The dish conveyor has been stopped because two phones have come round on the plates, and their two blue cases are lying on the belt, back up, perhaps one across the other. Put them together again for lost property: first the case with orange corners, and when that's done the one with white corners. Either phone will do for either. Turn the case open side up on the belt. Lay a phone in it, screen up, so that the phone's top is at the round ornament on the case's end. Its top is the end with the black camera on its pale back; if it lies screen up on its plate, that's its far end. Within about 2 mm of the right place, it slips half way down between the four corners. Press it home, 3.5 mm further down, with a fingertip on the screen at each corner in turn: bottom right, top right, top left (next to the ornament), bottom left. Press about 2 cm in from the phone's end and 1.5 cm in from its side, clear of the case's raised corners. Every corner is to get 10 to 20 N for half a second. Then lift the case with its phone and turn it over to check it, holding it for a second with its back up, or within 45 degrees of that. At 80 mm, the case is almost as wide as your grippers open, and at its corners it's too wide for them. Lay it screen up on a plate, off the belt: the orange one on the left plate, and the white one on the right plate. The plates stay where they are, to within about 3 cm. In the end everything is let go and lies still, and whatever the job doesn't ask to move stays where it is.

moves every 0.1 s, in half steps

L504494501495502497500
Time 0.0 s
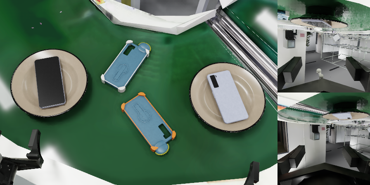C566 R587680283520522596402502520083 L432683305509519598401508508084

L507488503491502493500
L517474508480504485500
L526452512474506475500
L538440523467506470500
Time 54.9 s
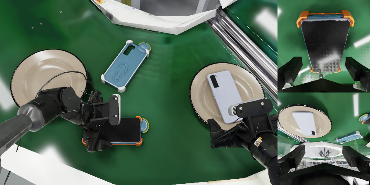C566 R561673310483574565403500474083 L486708314544590500502499600083

L467478509520492511500
L469496507518492512500
L477500507515492508500
L482496515517490504460
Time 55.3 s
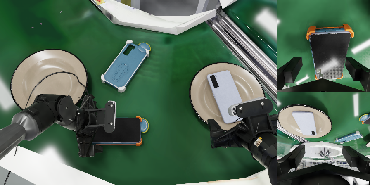C566 R561673310483574565403500474083 L480709312535593503503495600076

L486492518518490501460
L489490520518492501460
L489490520516492502460
L489490522516492502463
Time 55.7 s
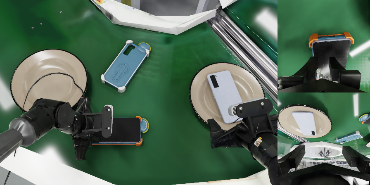C566 R561673310483574565403500474083 L477710311532595507503492600020

L493490521516492500480
L497488523516492498500
L499488522516492496500
L503486524514494496500
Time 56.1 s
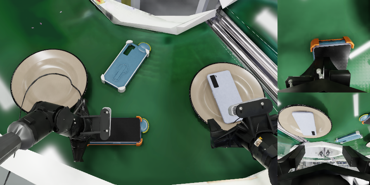C566 R561673310483574565403500474083 L475711311529595509502490599000

L505486523513494494500
L508484525513494494500
L508484525511494494500
L508484525511494492500
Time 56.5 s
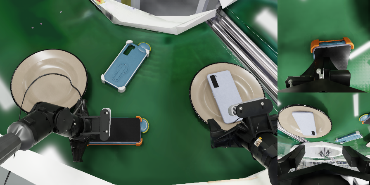C566 R561673310483574565403500474083 L475711311528596510503489599000

L510484525511494492500
L507484521511494494500
L504488516507494495500
L503492510504496497500
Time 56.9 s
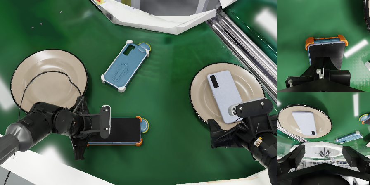C566 R561673310483574565403500474083 L476709313530594514500485599000

L501498506
L501498504
L501498504
L501498504
L501498504
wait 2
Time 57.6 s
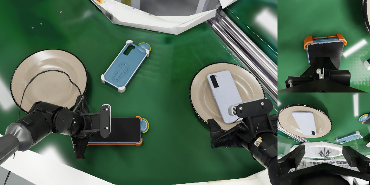C566 R561673310483574565403500474083 L476709313530594515500484599000

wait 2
L500508498
L499516496
L497528494
L496542488
L493544481
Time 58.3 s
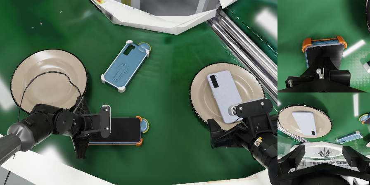C566 R561673310483574565403500474083 L476711314531594517498483599000

L491540477
L488536473
L483540466494502503500
L483536466493502505500
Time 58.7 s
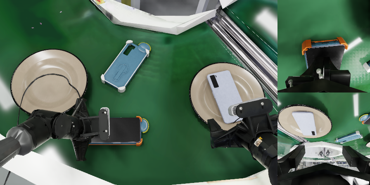C566 R561673310483574565403500474083 L476713314533592520497479598000

L480540462491502507500
L478544459489504508500
L475548455487504508500
L473552451485504510500
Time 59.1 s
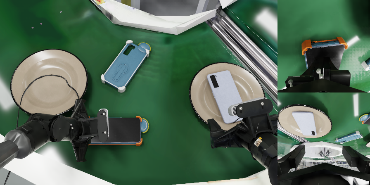C566 R561673310483574565403500474083 L476712314535591523496477597000

L472554447483504510500
L470556446484504512500
L470556446482506513500
L470558446480506513500
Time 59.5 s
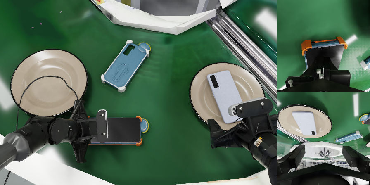C566 R561673310483574565403500474083 L476712314536590525495475597000

L470558446480508513500
L470558446480506515500
L470558446478506515500
L470558446478506515500
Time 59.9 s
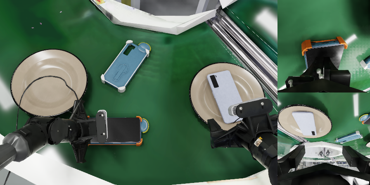C566 R561673310483574565403500474083 L476712314536590526495475597000

L472558445478506515500
L472558445478506515500
L470558446478506515500
L472558445478506515500
L472558445478506515500
L470558446478506515500
L470558446478506515500
L472558445478506515500
L475548453478506515500
L480540458478506515500
L487528467478506513500
L493518479482508513500
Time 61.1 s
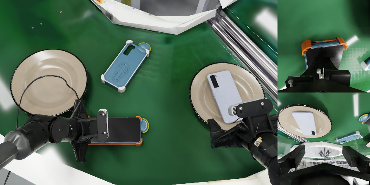C566 R561673310483574565403500474083 L476712314535591524495476597000

L496506484484508512500
L498494488485504508500
L506480489489502506500
L515468492494502503500
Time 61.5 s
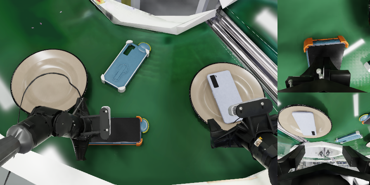C566 R561673310483574565403500474083 L476711314531593517498483598000

L543474492
L567484490
L570494492
L572502494
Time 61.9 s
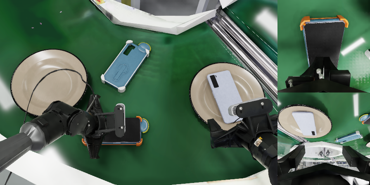C566 R561673310483574565403500474083 L486707314531593517498483598000

L576502495
L576500495
L578500495
L580498494498502500500
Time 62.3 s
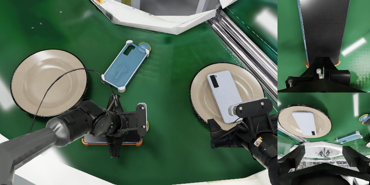C566 R561673310483574565403500474083 L499708314531594516498484599000

L564496495
L540504494
L520510495
L510522497
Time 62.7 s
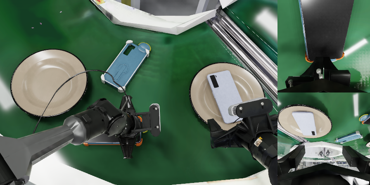C566 R561673310483574565403500474083 L506710314530594515498486599000

L508526499
L501528496504504497500
L492530489
L483532482
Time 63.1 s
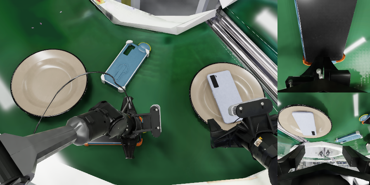C566 R561673310483574565403500474083 L507713315532593516497484599000

L476536477
L474538475499504506500
L472542472497504508500
L467546470495504511500
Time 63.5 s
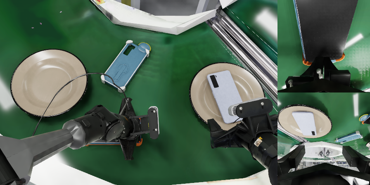C566 R561673310483574565403500474083 L507713315536591520496480598000

L465550469494504513500
L463556465492504513500
L463554465490504516500
L460558463490506516500
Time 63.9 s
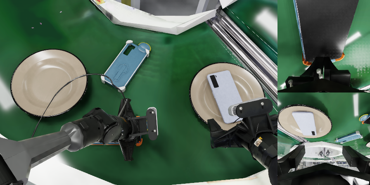C566 R561673310483574565403500474083 L507713315538590522495478598000

L456562462488506518500
L458562462488506518500
L458562462487506520500
L458562462487506520500
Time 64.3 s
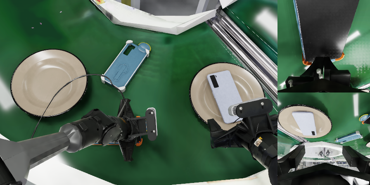C566 R561673310483574565403500474083 L507713315539589523494478597000

L458562462487506520500
L458562462487506520500
L458562462487506520500
L458562462487506520500
L458562462485506520500
L458562462485506520500
L458562462485506520500
L458562462487506520500
L458562462487506522500
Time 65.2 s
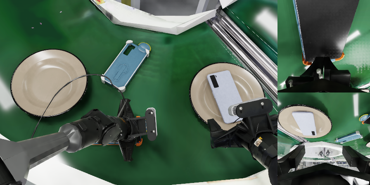C566 R561673310483574565403500474083 L507713315539589523495478597000

L465550467485506520500
L472540472487506520500
L478526477487506520500
L488512486487506520500
L492500487488504518500
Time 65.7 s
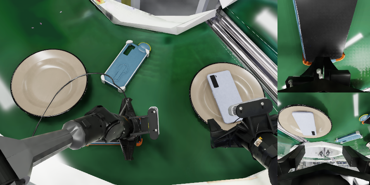C566 R561673310483574565403500474083 L507713315535592519497481598000

L497488492492504513500
L497472494493504507500
L500456498496504503500
L499462504485504496500
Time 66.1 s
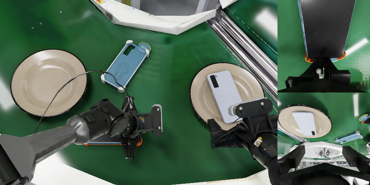C566 R561673310483574565403500474083 L507711314530594514498486599000

L499470510474504490500
L498478514463506483500
L500488512457506482500
L501492506461506483500
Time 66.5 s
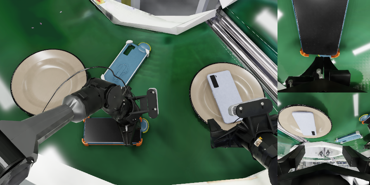C566 R561673310483574565403500474083 L507709318537593496497506600000

L502492500467506485500
L503502492478506489500
L504510485487506494500
L503518481493506495500
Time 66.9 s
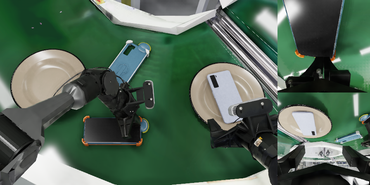C566 R561673310483574565403500474083 L506711320541590487497515599000

L501524480493504497500
L494526475493504497500
L490524473495502497500
L488524471494502499500
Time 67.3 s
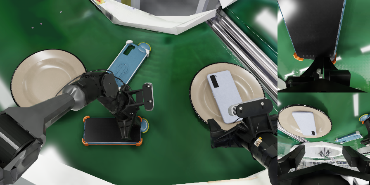C566 R561673310483574565403500474083 L507713320543589487498515599000

L485528468492502501500
L481532464490504503500
L478538463490504503500
L476540461489504506500
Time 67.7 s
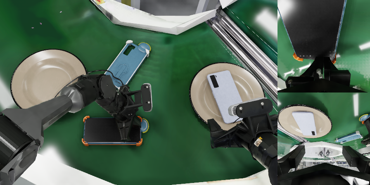C566 R561673310483574565403500474083 L507713320546588490498513599000

L474544459489504508500
L471548456487504508500
L469552454485504510500
L471552454485504510500
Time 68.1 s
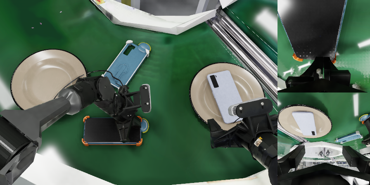C566 R561673310483574565403500474083 L507713320548588492498511599000

L471552454483504510500
L471552454484504512500
L471552454482506513500
L471552454482506513500
L471552454482506513500
L471552454482506513500
L471552454482506513500
L469552454482504513500
L471552454482504513500
L471552454482504513500
L471552454482506513500
L469552454482506513500
L471552454482506513500
L471552454482504513500
L476540459482504513500
L481528464482506513500
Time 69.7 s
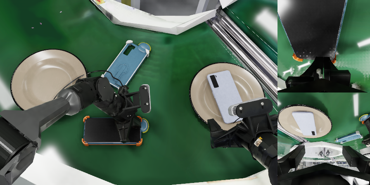C566 R561673310483574565403500474083 L507713320548587492498510599000

L487512469482506513500
L495498479486504512500
L497486480487504510500
L502472484489504506500
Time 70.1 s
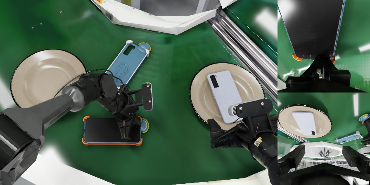C566 R561673310483574565403500474083 L507713321543589489497514599000

L493460481490506503500
L485450478492506501500
L456462476495506505500
L432472477495506507500
